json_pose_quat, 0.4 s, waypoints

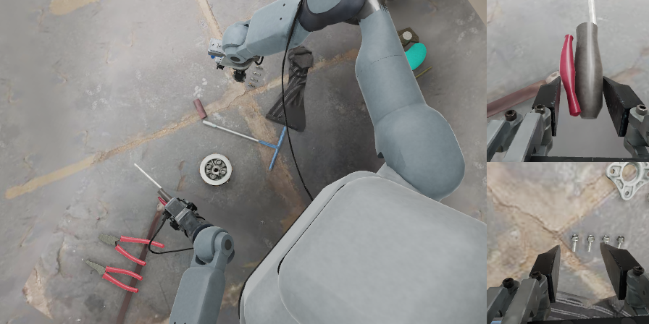R 496 -344 107, 5 -11 -99, 46 -88 12, 38. L 383 139 109, 67 4 -74, -3 -100 -8, 36. Camera 156 46 1332, 11 -13 -98, -76 -65 0
{"right": {"position": [0.496, -0.344, 0.107], "rotation": [0.061, 0.969, 0.238, 0.012], "gripper": 0.038}, "left": {"position": [0.383, 0.139, 0.109], "rotation": [0.031, -0.933, 0.026, -0.357], "gripper": 0.036}}

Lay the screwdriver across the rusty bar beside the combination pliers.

{"right": {"position": [0.538, -0.424, 0.095], "rotation": [0.079, 0.894, 0.439, 0.047]}, "left": {"position": [0.395, 0.208, 0.101], "rotation": [0.058, -0.927, -0.119, -0.351], "gripper": 0.000}}
